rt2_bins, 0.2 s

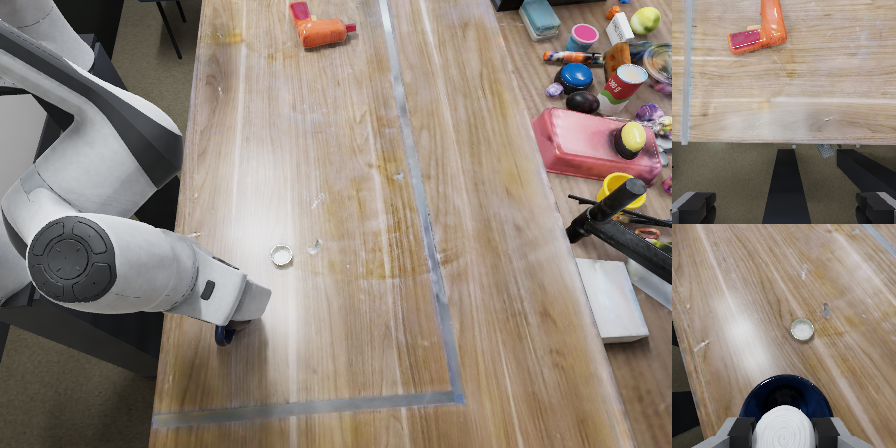R 417 -366 163, 14 29 -95, 89 -46 0, 30. L 332 251 305, 1 1 -100, 0 -100 -1, 78. Camera 576 -598 756, 3 45 -89, 100 -7 0

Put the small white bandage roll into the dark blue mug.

0 129 127 115 132 127 129 255 128 128 128 128 128 128 0
